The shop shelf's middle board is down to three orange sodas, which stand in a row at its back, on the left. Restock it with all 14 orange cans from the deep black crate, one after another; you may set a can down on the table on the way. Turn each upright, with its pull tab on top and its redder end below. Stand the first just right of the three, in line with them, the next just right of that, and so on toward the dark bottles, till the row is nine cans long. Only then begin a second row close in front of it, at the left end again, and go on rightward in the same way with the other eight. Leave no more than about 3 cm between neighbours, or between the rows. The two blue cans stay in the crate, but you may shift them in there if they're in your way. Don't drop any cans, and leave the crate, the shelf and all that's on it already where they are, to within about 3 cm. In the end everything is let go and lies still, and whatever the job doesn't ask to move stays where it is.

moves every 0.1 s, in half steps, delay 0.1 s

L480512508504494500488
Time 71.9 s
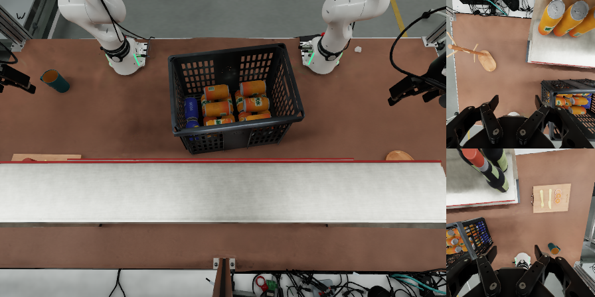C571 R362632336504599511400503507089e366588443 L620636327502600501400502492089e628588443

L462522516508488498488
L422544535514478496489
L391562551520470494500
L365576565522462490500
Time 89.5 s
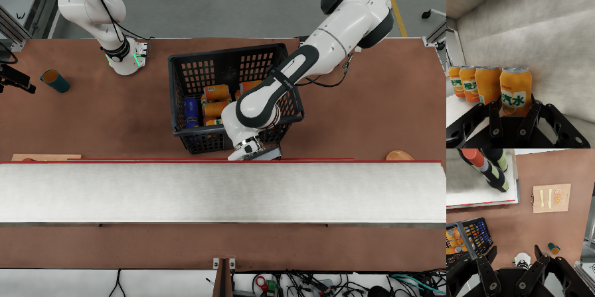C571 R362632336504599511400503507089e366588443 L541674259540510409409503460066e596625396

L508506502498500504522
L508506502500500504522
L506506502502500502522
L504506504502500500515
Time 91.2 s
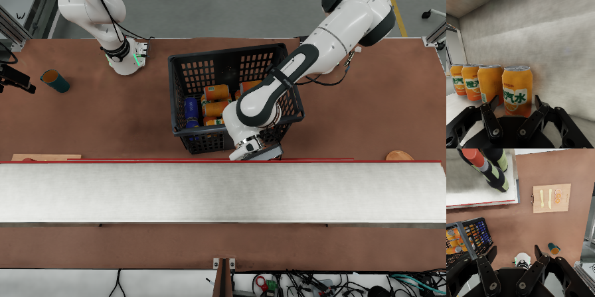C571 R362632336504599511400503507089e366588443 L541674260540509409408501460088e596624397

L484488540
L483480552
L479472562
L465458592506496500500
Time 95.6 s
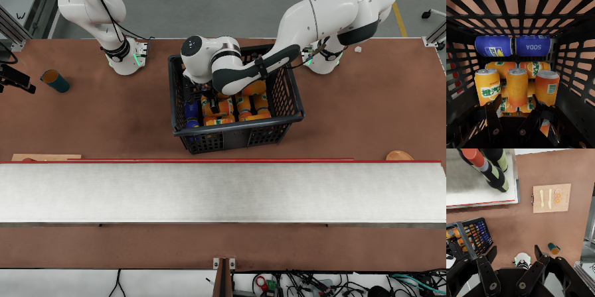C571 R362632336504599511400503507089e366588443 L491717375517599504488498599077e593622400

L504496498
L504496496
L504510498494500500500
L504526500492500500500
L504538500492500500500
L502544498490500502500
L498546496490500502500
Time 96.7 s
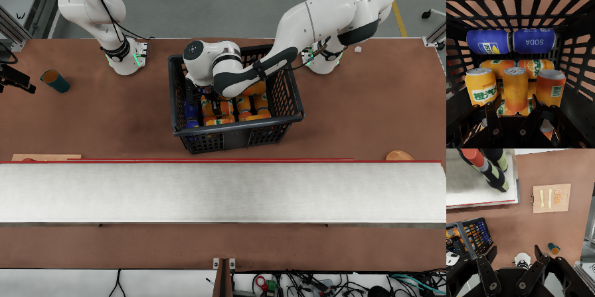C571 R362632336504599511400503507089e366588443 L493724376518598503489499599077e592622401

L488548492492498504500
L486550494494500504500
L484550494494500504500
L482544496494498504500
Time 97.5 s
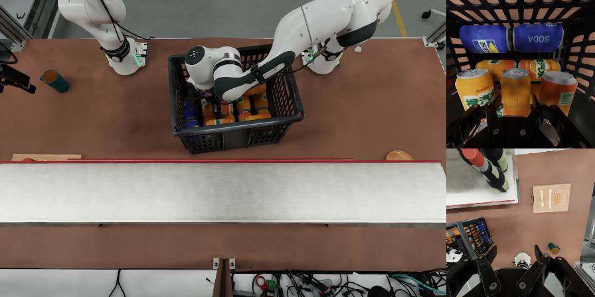C571 R362632336504599511400503507089e366588443 L494730375519598501489501599077e591623400

L482524496494500504500
L486522500496498504460
L490518502500498502460
L494510502500500502460
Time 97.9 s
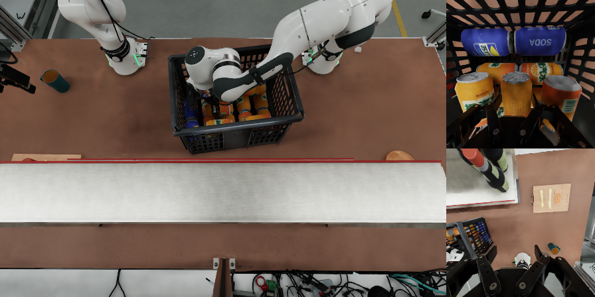C571 R362632336504599511400503507089e366588443 L492732374517599499489503599071e591624400

L498504500500500500460
L498504500500500500460
L498504500500500500460
L498504500
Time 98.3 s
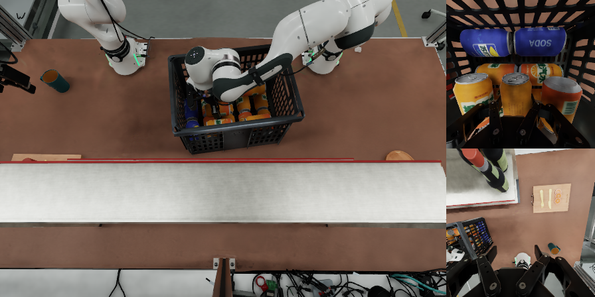C571 R362632336504599511400503507089e366588443 L492732374517599499489503599066e591625399

L498504500
L498504500
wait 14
L500486500
L500470500
L500440502
L500410504
L502356500500498500490
L512310494496496498490
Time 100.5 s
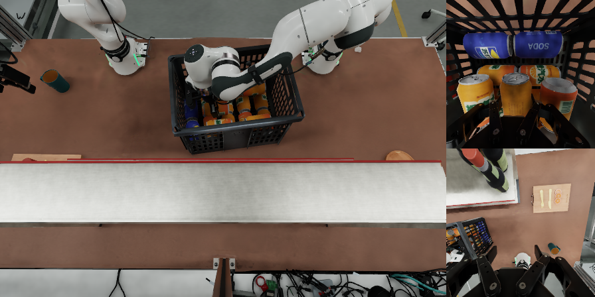C571 R362632336504599511400503507089e366588443 L490729375516599498489503599066e591624400

L520276474480484496490
L526258456466474494490
L529258438450458497490
L527264428438448501490
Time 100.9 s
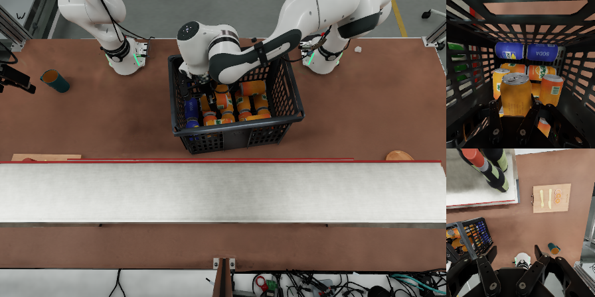C571 R362632336504599511400503507089e366588443 L489705368516598490479513597066e592617405

L527282408426436507490
L529296390418428511490
L531318376418424519490
L533334370418422525490
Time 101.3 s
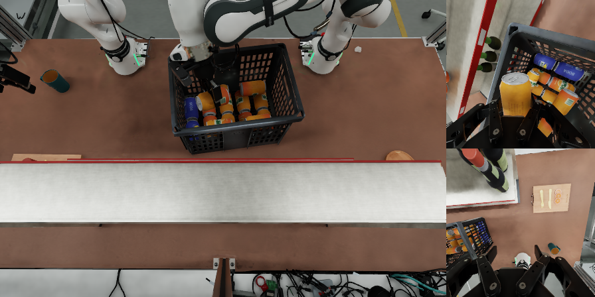C571 R362632336504599511400503507089e366588443 L490676351520588457444546569066e590610415

L534356360418422533490
L538370356418424539490
L540392350416430545490
L536410344415434549490
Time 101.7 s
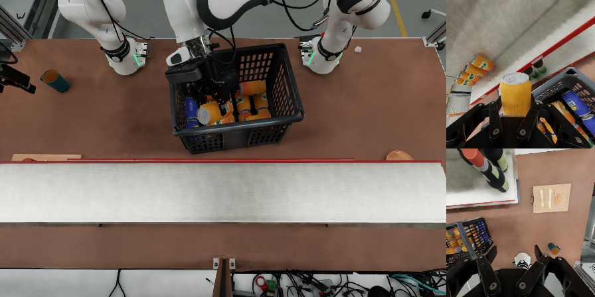C571 R362632336504599511400503507089e366588443 L494661327527568431416552518066e586611417

L534432332413442551490
L536446324413450553490
L542462318417460549490
L550468315420470545490
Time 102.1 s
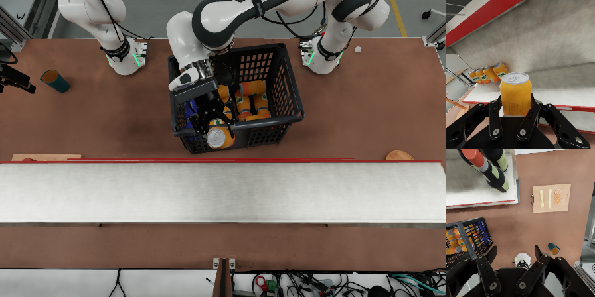C571 R362632336504599511400503507089e366588443 L499659301534540415407525475066e582618413

L560474323438480535490
L568476333454486524490
L568472361472492514490
L569468381484494508490
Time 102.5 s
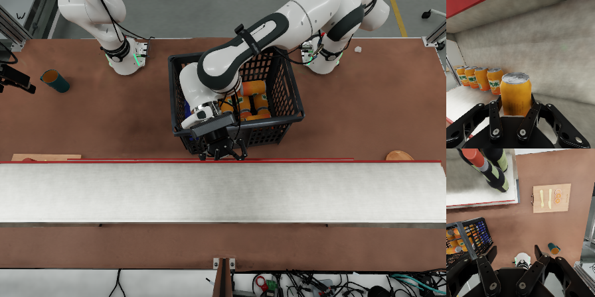C571 R362632336504599511400503507089e366588443 L507666278536523410407505464066e580628406

L559464409492496504490
L549460427494496502490
L539458444492498502490
L535462452494498500490
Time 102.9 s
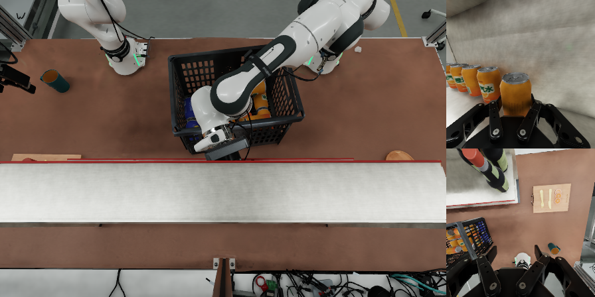C571 R362632336504599511400503507089e366588443 L515670265537521409407502463066e581634400

L528460466494498500490
L522460476
L518460484
L516460488
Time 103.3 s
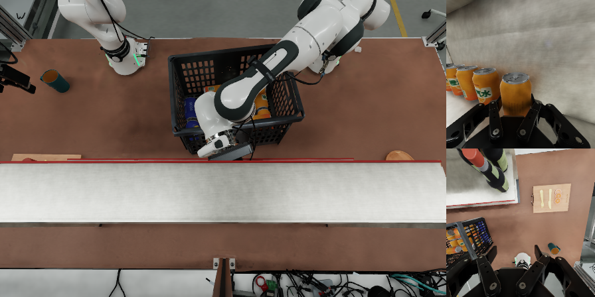C571 R362632336504599511400503507089e366588443 L517671261536520409407501463066e582636399

L516460488
L516460488
L514460490
L510464492
L506472498
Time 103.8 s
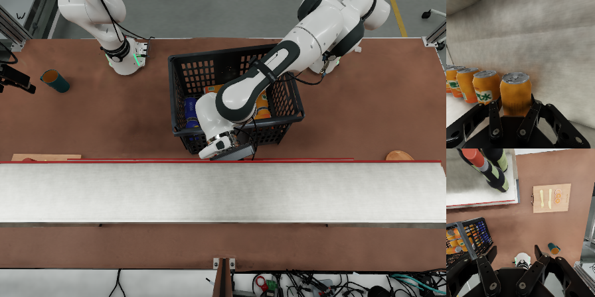C571 R362632336504599511400503507089e366588443 L518668259537519409407500462066e582636399

L502484502
L500494506
L500498506
L500500506
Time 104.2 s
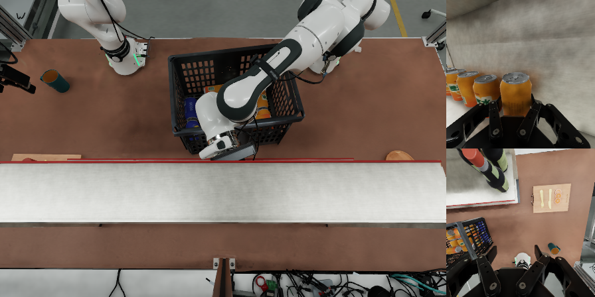C571 R362632336504599511400503507089e366588443 L519666259537518409407499462066e582636399

L500500506
L500500506
L500498506
L500498506
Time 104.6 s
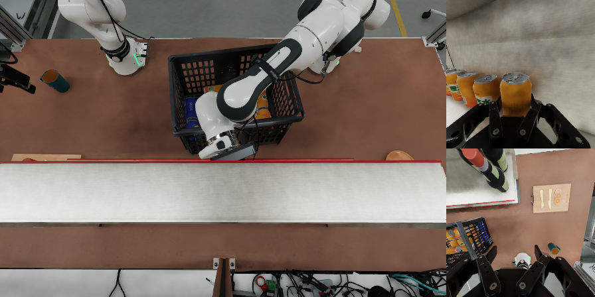C571 R362632336504599511400503507089e366588443 L519666259537519409407500462066e582636399

L502500504
L502500504
L504502502
L504502502
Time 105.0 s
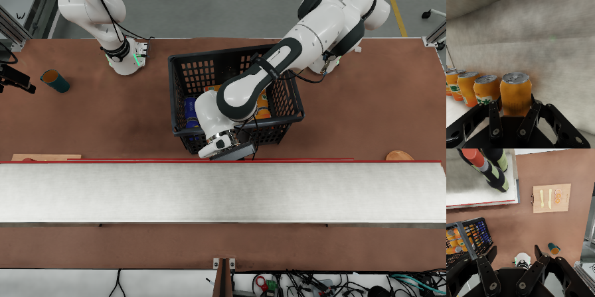C571 R362632336504599511400503507089e366588443 L518665259537519409407500462066e582636399

hold
hold
hold
hold
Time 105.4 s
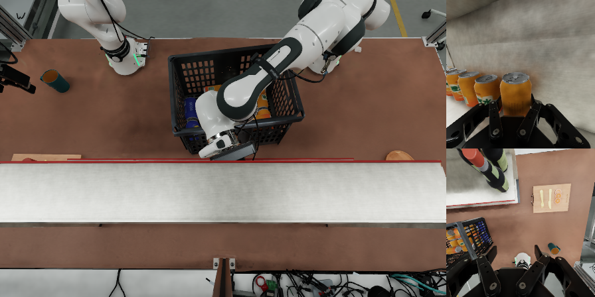C571 R362632336504599511400503507089e366588443 L519666259537519409407501462066e582635399

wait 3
L506512498498498500490
L512524498496498498490
L512530498
L508528498
L502518500
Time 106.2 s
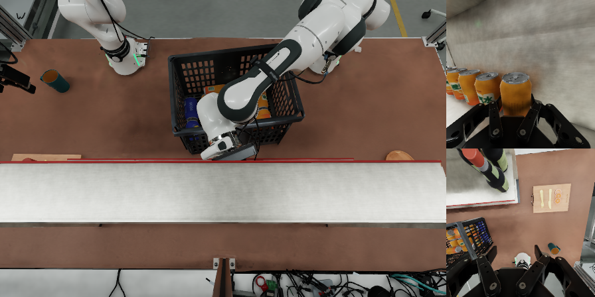C571 R362632336504599511400503507089e366588443 L520669259538519409408502462066e582635399

L496508500
L494502498
L494502498
L494502498
L494502498
L494502498
L494502498
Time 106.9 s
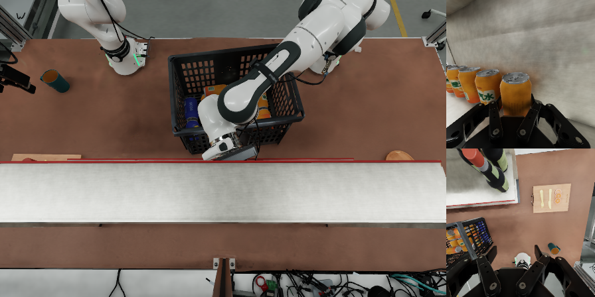C571 R362632336504599511400503507089e366588443 L521670259538519410408502461066e582635399

L496502498496500500522
L496502498496500500522
L498502498498500500522
L500504498498500500515
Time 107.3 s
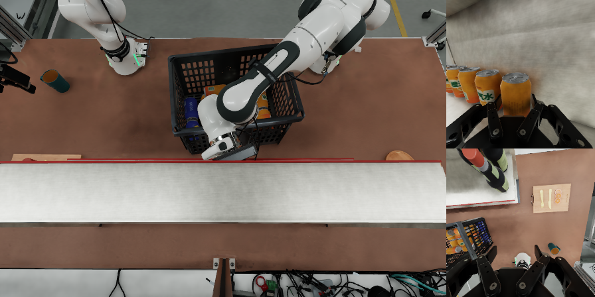C571 R362632336504599511400503507089e366588443 L520670259538517409408501462079e582635399

L502508498
L502510498
L502510498
L500508498
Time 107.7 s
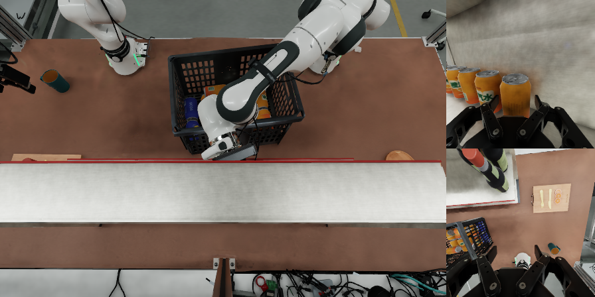C571 R362632336504599511400503507089e366588443 L520670259538516409408500462088e582635399

L500506498
hold
hold
hold
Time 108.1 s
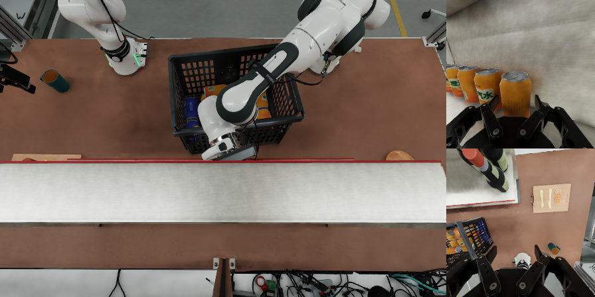C571 R362632336504599511400503507089e366588443 L520671259538517409408501462088e582636399

L496496506
L492494516
L490492524
L486490530
L486488536
L488488540
L489482548
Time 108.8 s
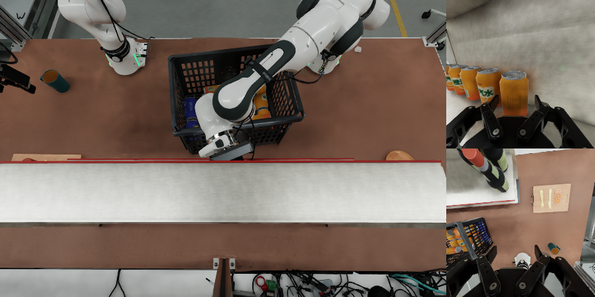C571 R362632336504599511400503507089e366588443 L518670262538516409408500461088e581635400

L489478556
L481466584506500498500
L473458608510502498500
L464458644522504494500
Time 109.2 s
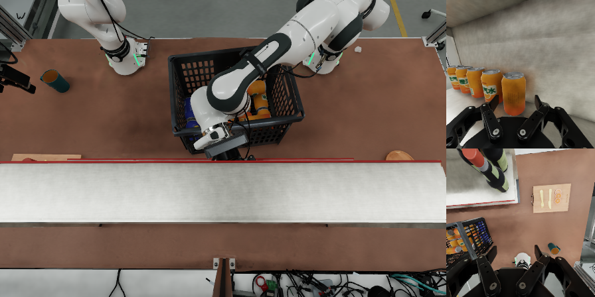C571 R362632336504599511400503507089e366588443 L514667268538515409408500461088e580632403

L462466670536506490500
L466476690550512479489
L470484698560520471489
L476496700566528465490
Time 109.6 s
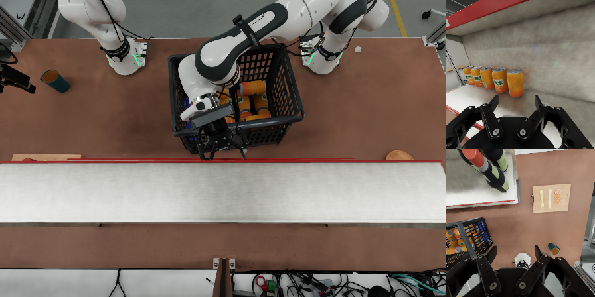C571 R362632336504599511400503507089e366588443 L504663290536526411407509465082e581622411

L482506700568534459500
L486522698569542453500
L488536696569548449500
L494560684569556443500
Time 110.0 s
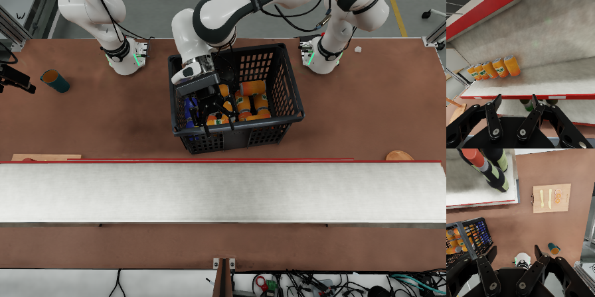C571 R362632336504599511400503507089e366588443 L496663319528549418407534488077e586610420

L500578674569564437500
L506602654567570435500
L507618636565574437500
L509632610565576441500
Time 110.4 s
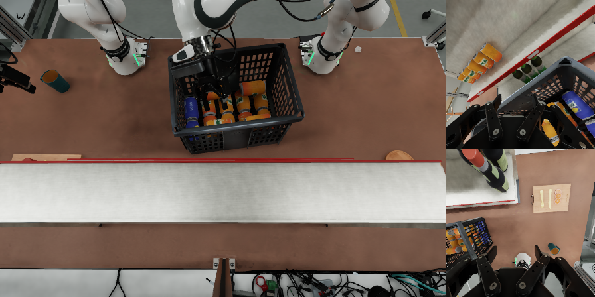C571 R362632336504599511400503507089e366588443 L493675343523567429425559531077e589605424

L511642590565576445500
L511636564560570455500
L504634546556562463500
L498616530548550473500
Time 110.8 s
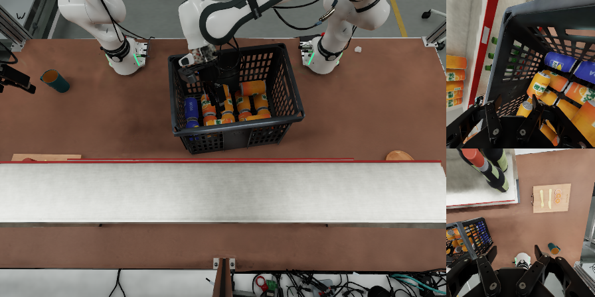C571 R362632336504599511400503507089e366588443 L494697355522580444466560572077e590606421

L494600522544542482500
L490578520536532488500
L488558518532526492500
L486542518526522496500
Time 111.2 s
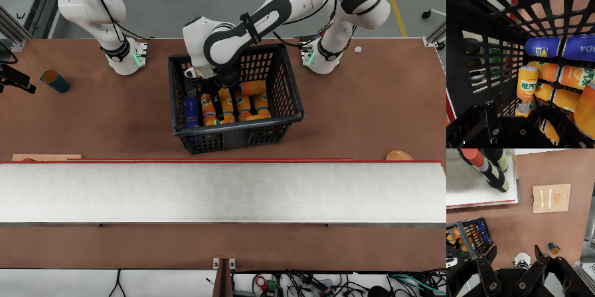C571 R362632336504599511400503507089e366588443 L495710355522585452483552584077e589610416

L484532518524520498500
L486520518520514500500
L488510518518510502500
L488504518514506504500
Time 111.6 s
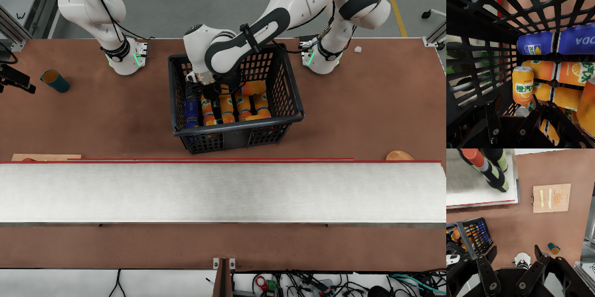C571 R362632336504599511400503507089e366588443 L495715355522587455491547588077e588612414

L486500520514506504500
L488500520512504504500
L488500520512504504500
L492500514510504504500
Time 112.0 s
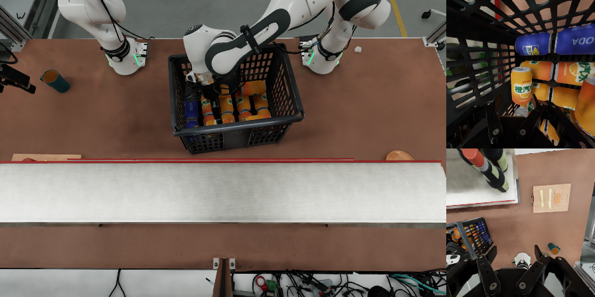C571 R362632336504599511400503507089e366588443 L494715356521588457492545589077e588613414

L496500508506502502500
hold
hold
hold
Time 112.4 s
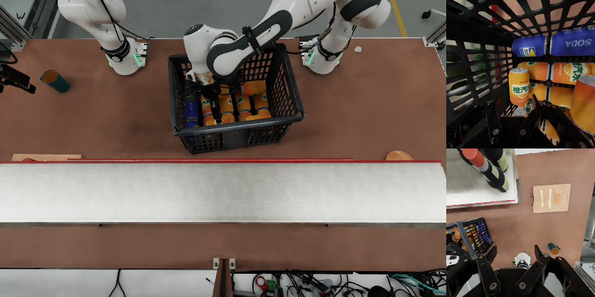C571 R362632336504599511400503507089e366588443 L493715357519590460492542590077e589613413

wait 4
L502516492502500500505
L504532484504500500505
L504542478504500500505
L504546474504500500500
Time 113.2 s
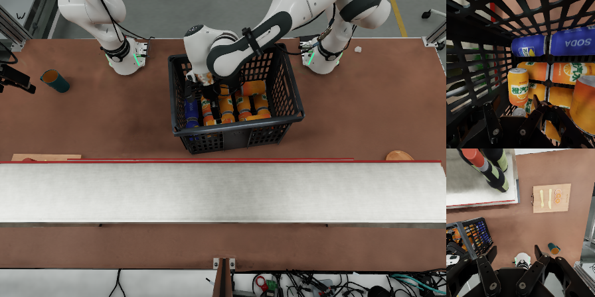C571 R362632336504599511400503507089e366588443 L493717357519590461492541591082e589613413

L502544474
L500538474502502500500
L496532474
L496528474
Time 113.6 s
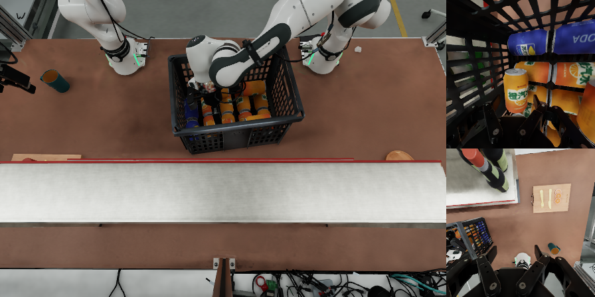C571 R362632336504599511400503507089e366588443 L495724355520591464492538592082e588616410

L496528472
L496530472
L496530470
L496530470494504498500
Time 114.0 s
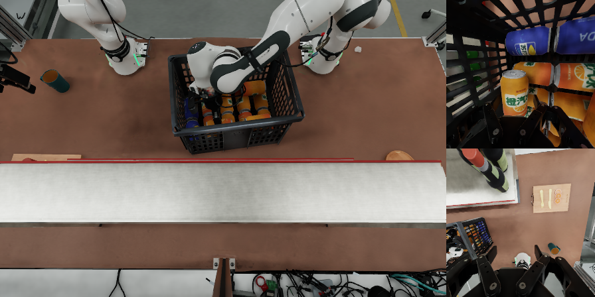C571 R362632336504599511400503507089e366588443 L495728354520592466491536593082e587618408

L494520472492504498500
L492510476492504498500
L492502478492504500500
L492498480492504500500
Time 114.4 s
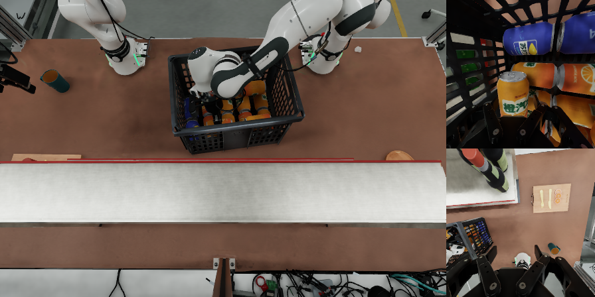C571 R362632336504599511400503507089e366588443 L495732353520592467491536593082e587620407

L494496480492504500500
L494498482492504498500
L496500486492502498460
L496502490494502498460
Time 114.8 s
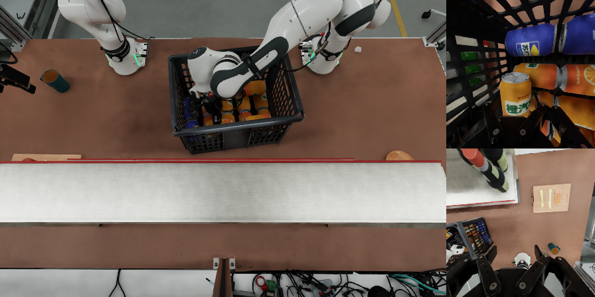C571 R362632336504599511400503507089e366588443 L495731351519591464493538592081e586620407

L496502496498500500460
L498502498498498500460
L500502500500498500460
L500502500500498500460
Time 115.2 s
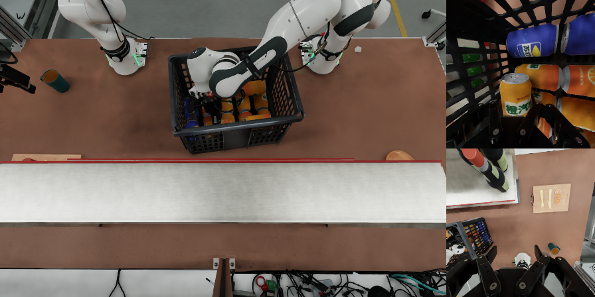C571 R362632336504599511400503507089e366588443 L494731350519591463494539592066e586621407

hold
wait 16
L502486508
L500470516
L498446526
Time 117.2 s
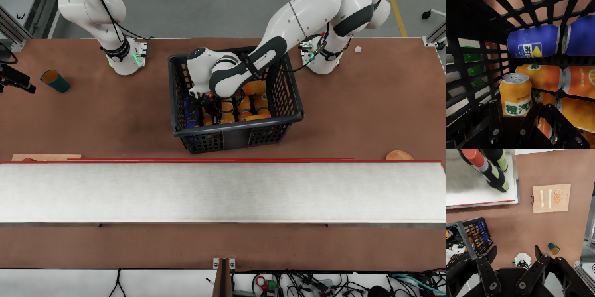C571 R362632336504599511400503507089e366588443 L494731350520591463493539592066e586621407

L498422538
L497374550498498502490
L499328556
L498284540484490508490
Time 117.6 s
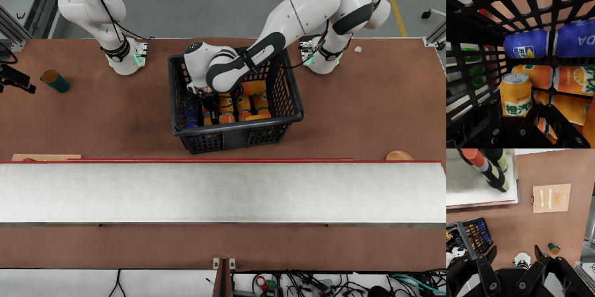C571 R362632336504599511400503507089e366588443 L492727355520591464493538592066e586619409

L498258524474482510490
L498254500460472518490
L494260484452462525490
L492278456444452535490
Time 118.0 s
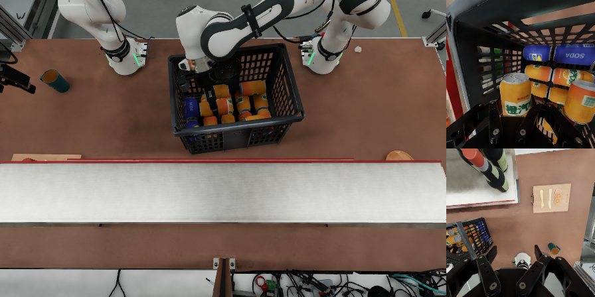C571 R362632336504599511400503507089e366588443 L489697358519587454481549585066e589609418

L489290424436444543490
L489314392431440551490
L489334372431438559490
L490364354431440565490
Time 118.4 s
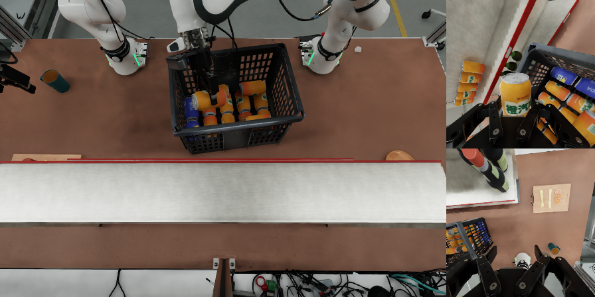C571 R362632336504599511400503507089e366588443 L487670347518573434446564555066e588606424

L492386342431442567490
L490416330431446571490
L484440320429452573490
L484460314431462573490
